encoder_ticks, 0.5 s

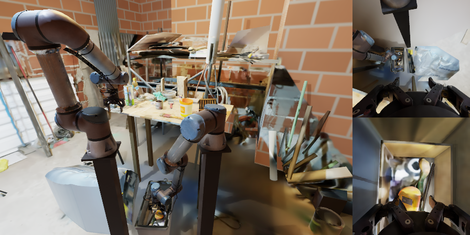R joints 128 57 21 -168 -90 49, 242 51 82, 0 0 -100, 19 98 0, 87. L joints 70 -97 136 -128 -90 -8, 377 311 1002, 0 0 -100, 19 98 0, 87. Camera -806 -23 1443, 92 -9 -39, -10 -100 -1
3502,2697,2289,138,1029,2608,87,2850,943,3591,592,1025,1955,87

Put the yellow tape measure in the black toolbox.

3526,2434,2762,-102,992,2633,88,2850,943,3591,592,1025,1955,87
